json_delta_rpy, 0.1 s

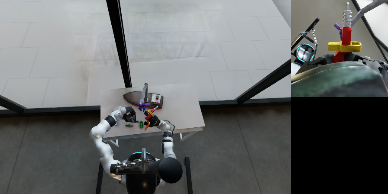R 306 -43 187, -7 26 96, 77 63 -12, 16, tips -28 74 130, -23 91 128, -57 44 58. L 286 54 166, -66 -59 -47, 73 -33 -60, 8, tips 20 71 119, 20 82 123, 50 34 46. Camera 26 -8 1100, 42 -2 -91, -2 -100 1

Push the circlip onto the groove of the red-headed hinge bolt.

{"right": {"grip": 0.00}, "left": {"position": {"x": -2.2, "y": 1.9, "z": 0.7}, "rotation": {"roll": 1.0, "pitch": 3.8, "yaw": 0.7}, "grip": 0.00}}
